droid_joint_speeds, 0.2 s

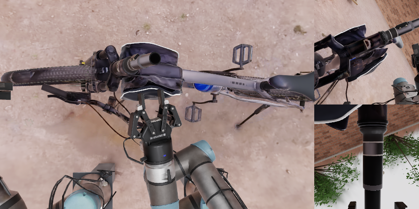R joints 117 -103 143 -237 -109 15, 355 1 949, 96 12 27, -21 92 33, 47. L joints 121 -80 76 -32 -142 269, 376 368 886, -2 -93 -36, -48 -31 82, 54. Camera 299 21 1610, 5 -5 -100, -1 -100 5

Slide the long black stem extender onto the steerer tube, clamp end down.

[0.09, -0.03, 0.07, -0.05, -0.09, -0.03, 0.46, 0.00, 0.00, 0.00, 0.00, 0.00, 0.00, 0.38]
